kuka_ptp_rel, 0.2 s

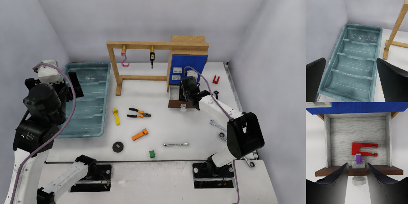R joints 23 88 58 -15 18 19, 384 -191 128, 74 -3 -67, -6 -100 -2, 33. L joints -21 47 81 -45 -36 -1, 232 330 436, 95 28 -15, 27 -96 -8, 93. Camera -167 10 942, 53 -2 -85, -2 -100 1

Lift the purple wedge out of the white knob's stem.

R: PTP_REL {A1 -0.29, A2 0.82, A3 -0.51, A4 1.40, A5 -0.55, A6 -0.34}
